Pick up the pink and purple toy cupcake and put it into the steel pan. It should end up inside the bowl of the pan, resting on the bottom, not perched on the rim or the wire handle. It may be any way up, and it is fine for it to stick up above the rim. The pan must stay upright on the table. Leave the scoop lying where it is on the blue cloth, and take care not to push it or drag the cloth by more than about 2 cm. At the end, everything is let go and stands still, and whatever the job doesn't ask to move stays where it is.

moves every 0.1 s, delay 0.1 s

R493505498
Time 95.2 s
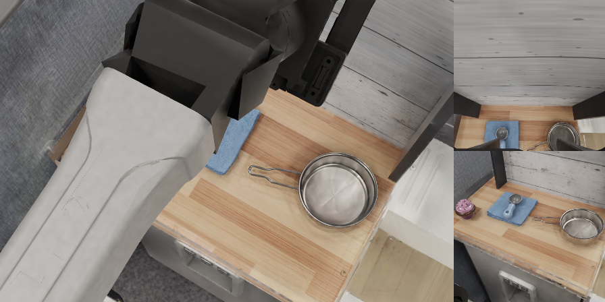C569 R514629325536571561586501449073

R487510495500499500500
R469525488500493500500
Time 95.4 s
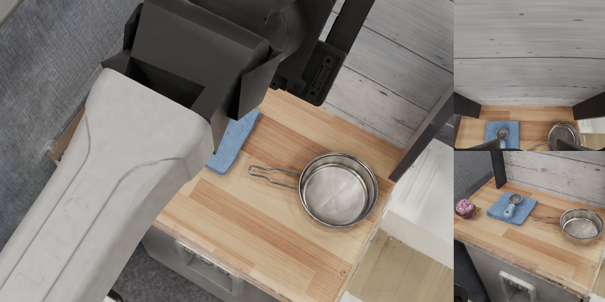C569 R513629325535569563586501450073

R455542482498488501500
R443557477497477501500
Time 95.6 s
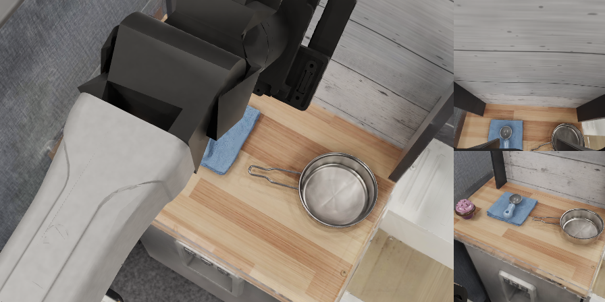C569 R506633322532569565589501455073

R438560479498468500500
R435562482499461500500
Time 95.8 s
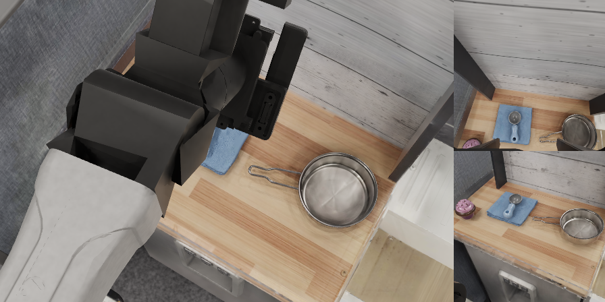C569 R496642318523570568594501466073

R432561485500455499500
R435560490501459499500
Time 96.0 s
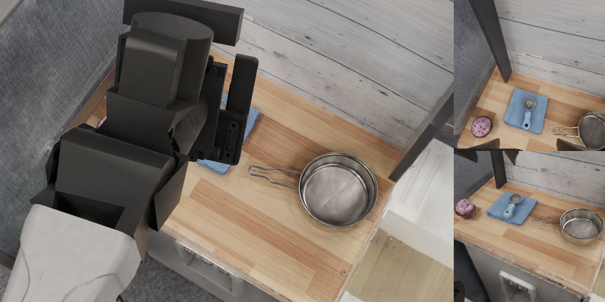C569 R486652315508570571599501487073

R439559492502464500500
R452552499502475500500
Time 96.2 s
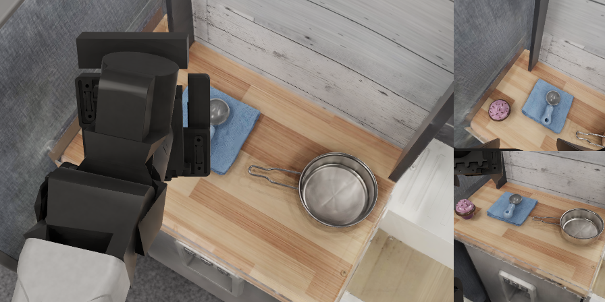C569 R475662313494571570600501508073

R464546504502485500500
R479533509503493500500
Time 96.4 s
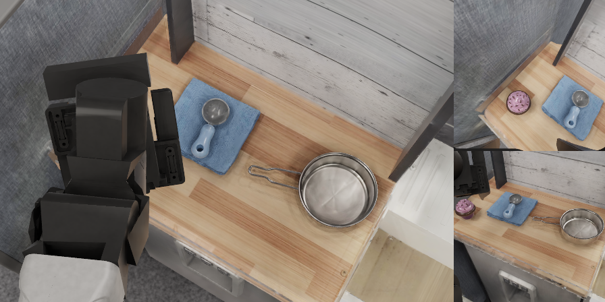C569 R468669313486570570598501519073

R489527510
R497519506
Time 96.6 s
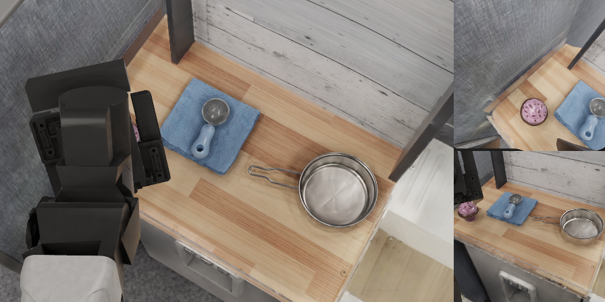C569 R465672315482569571597501523073

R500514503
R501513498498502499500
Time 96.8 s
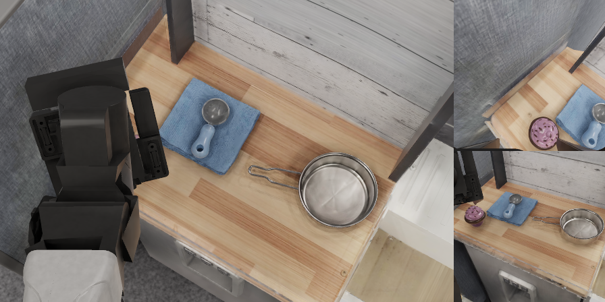C569 R465672317482566573597500523073

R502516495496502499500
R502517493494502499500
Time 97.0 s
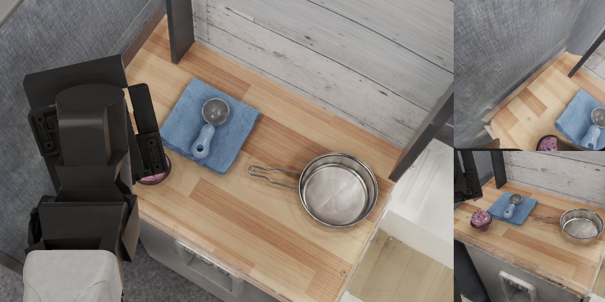C569 R465671318482565574597500523073

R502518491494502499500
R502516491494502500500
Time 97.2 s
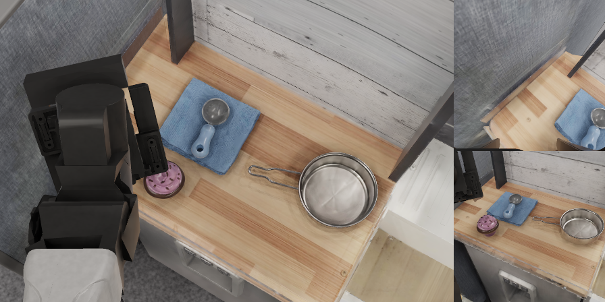C569 R465673317483567572597500523073

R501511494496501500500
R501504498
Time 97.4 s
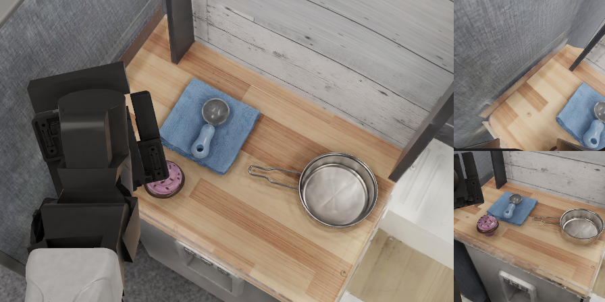C569 R465675316484569571598501522073

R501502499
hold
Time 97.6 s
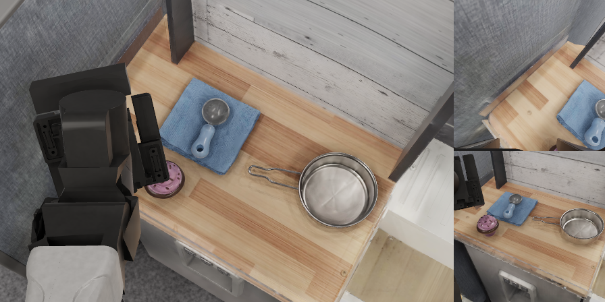C569 R465675316484569570598501522073

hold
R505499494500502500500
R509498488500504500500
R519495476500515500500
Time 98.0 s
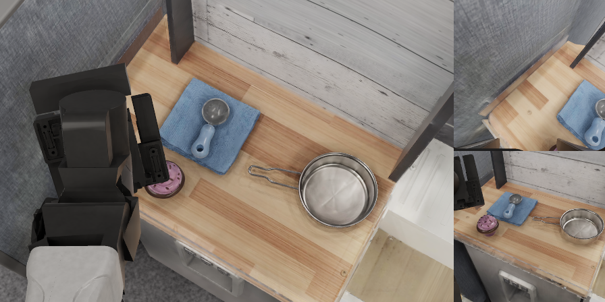C569 R466675315484569571598501521073

R528494465499527500500
R532499460497530500500
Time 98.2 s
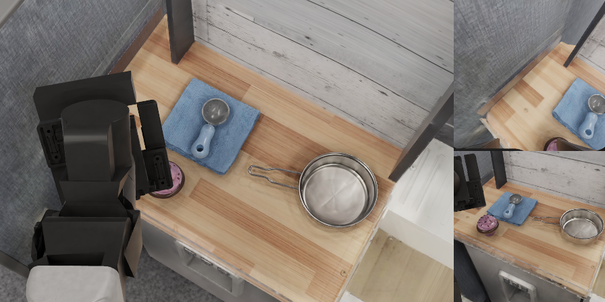C569 R469672312491565575599500512073

R534507458494530501500
R528516466491521501500
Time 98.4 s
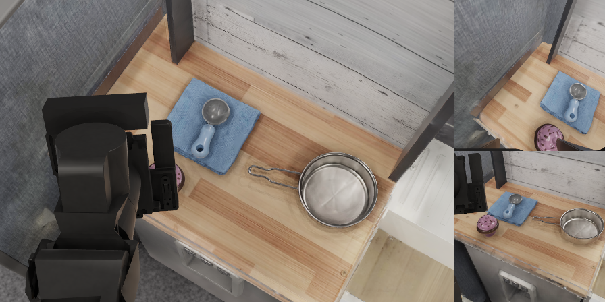C569 R473670308502563577600500497073

R520520474491513501500
R509516482492506500500
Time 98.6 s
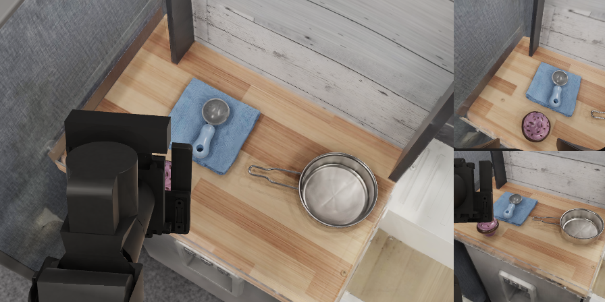C569 R477672304509565576599501488073

R503511488495502500500
R501506491496501500500
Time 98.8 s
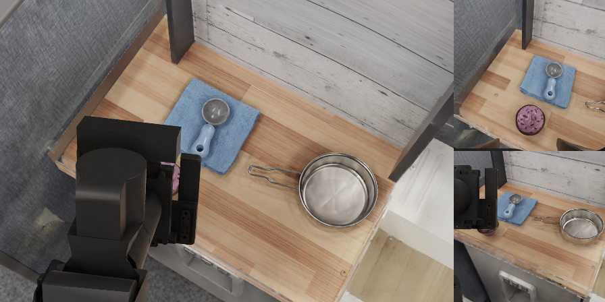C569 R478674303510567574599500486073

R501505493497500500500
R500504493497500500500
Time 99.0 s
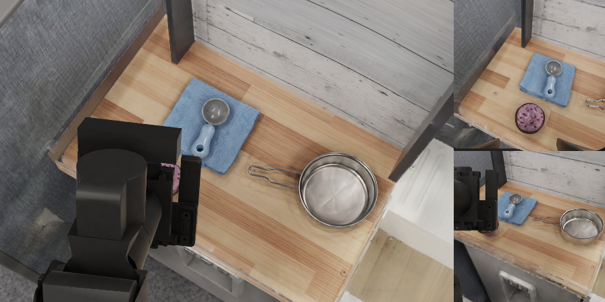C569 R478674303510567574599500486073

R500504493497500500500
R500504494
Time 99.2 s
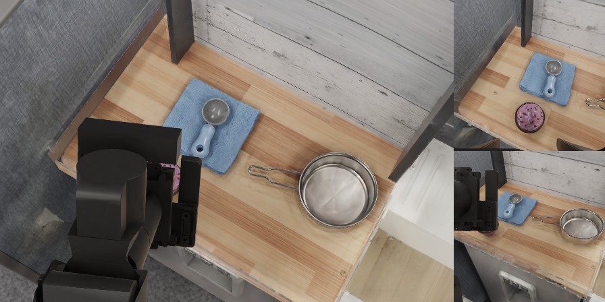C569 R478675302510568573599500486073

R500503496
R501501498
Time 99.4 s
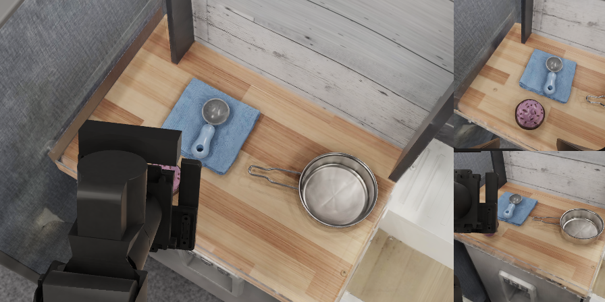C569 R478675301510569572599500486073

hold
hold
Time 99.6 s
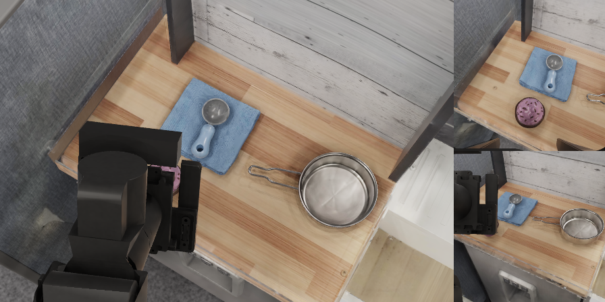C569 R478676301510570571599500485073

hold
hold
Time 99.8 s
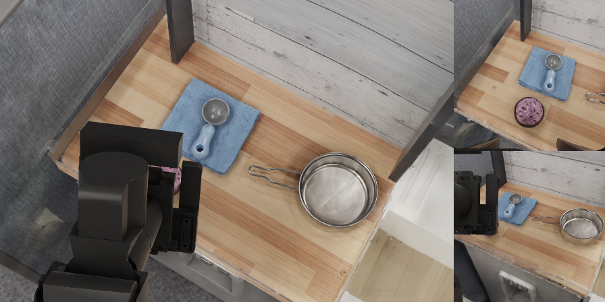C569 R478676301510570571599500485073

R502486524510500499500
R505472548520500498500
R506485555517500499500
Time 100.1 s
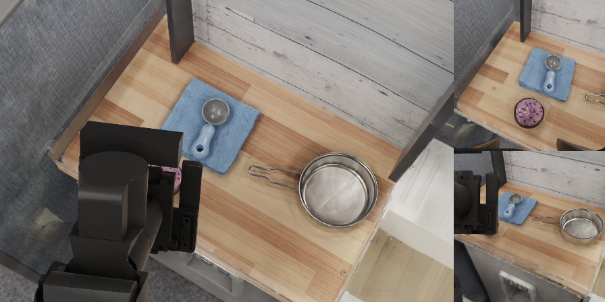C569 R478674304511566574599500485073

R506502553510500499500
R503520534502500500500
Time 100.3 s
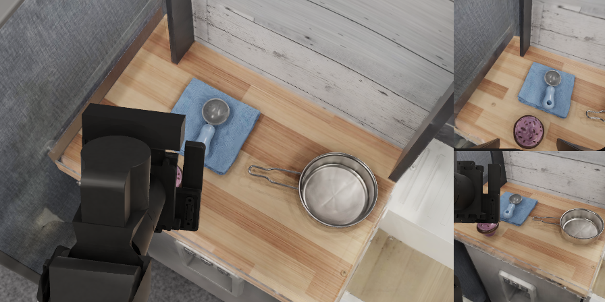C569 R480675310512565575599500485073

R501528519500499500500
R500522509501499500494
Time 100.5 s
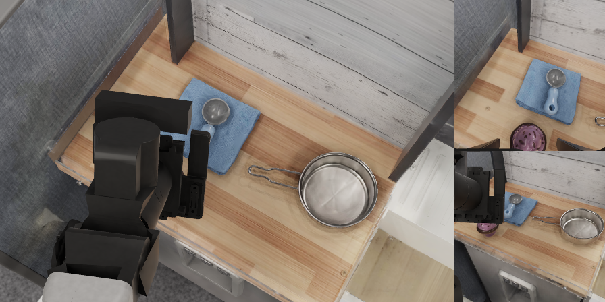C569 R480683311511570570599500484073

R499514507502499500494
R500502510504499500500
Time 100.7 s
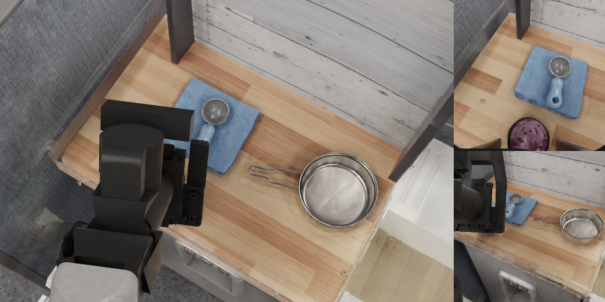C569 R480687310511572568599500484064

R500496512505499500500
R500494512505499500500
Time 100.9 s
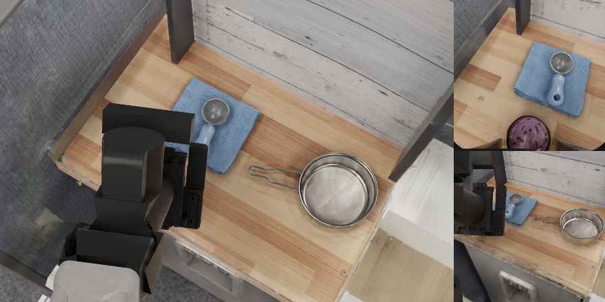C569 R480688310511572568599500484066

R500495511505499500500
R499495510504499500500
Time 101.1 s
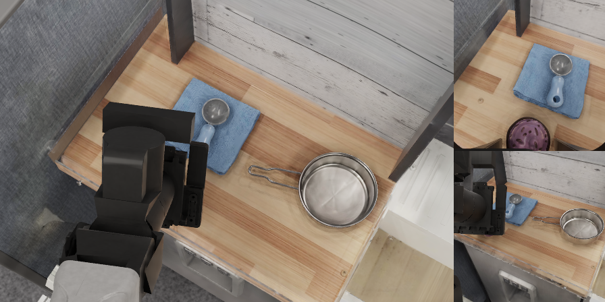C569 R480688310511572569599500484066

R499495510504499500500
R499496508503499500500
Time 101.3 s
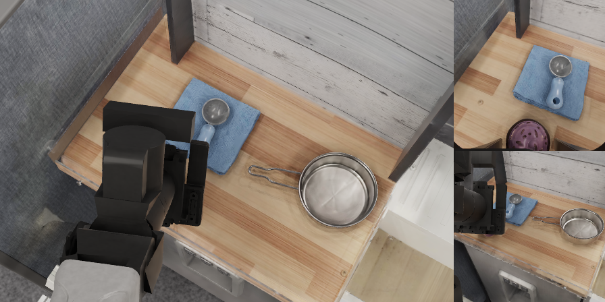C569 R480687311511571569599500484066

R499496507503499500500
R499497505
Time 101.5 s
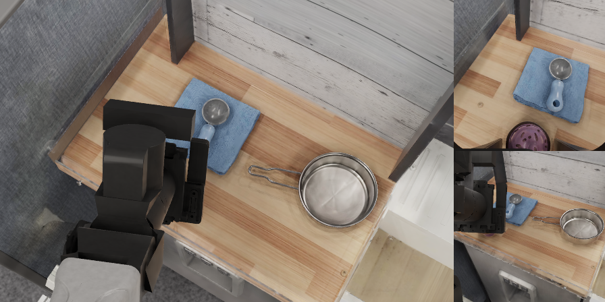C569 R480687312511570570599500484066

R499498503
hold
